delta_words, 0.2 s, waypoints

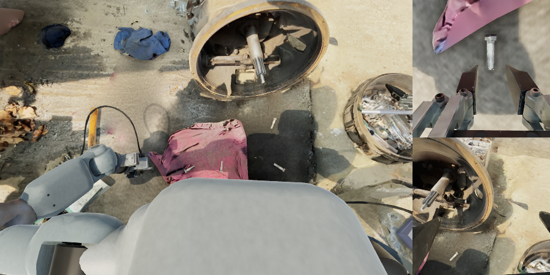R 502 651 306, -28 57 77, 94 -1 34, 101. L -266 1154 135, 23 97 3, 14 0 -99, 29. Camera 1187, 0 97 22, 100 0 0

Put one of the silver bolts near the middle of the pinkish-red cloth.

L right 10 down 9 away 3 tipaway 0 open 7
